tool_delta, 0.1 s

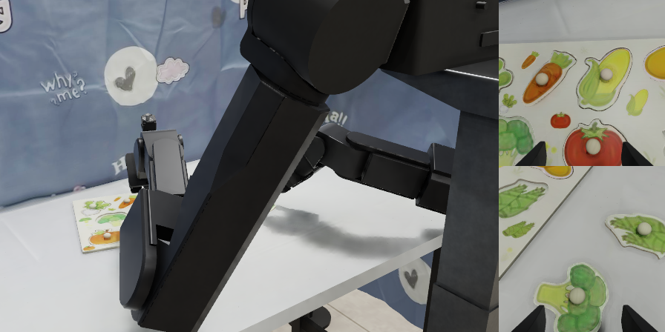R 43 458 1055, -57 69 44, 60 -1 80, 46. L -190 440 1009, -23 71 67, 95 1 31, 47. Camera 510, 0 37 93, 100 0 0

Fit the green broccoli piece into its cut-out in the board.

R498500480498503504502 L490529501495499504501
